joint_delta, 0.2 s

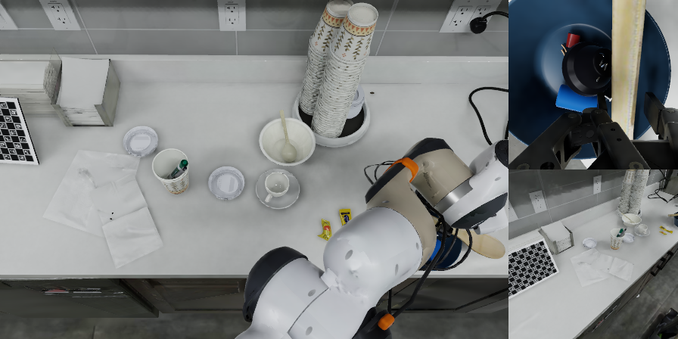R joints -30 40 -23 -81 17 120 64, 490 -534 78, 0 -1 -100, 87 -49 0, 40. Camera 122 -73 1075, 46 -1 -89, 0 -100 1

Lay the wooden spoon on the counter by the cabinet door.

R501495500495499495498501
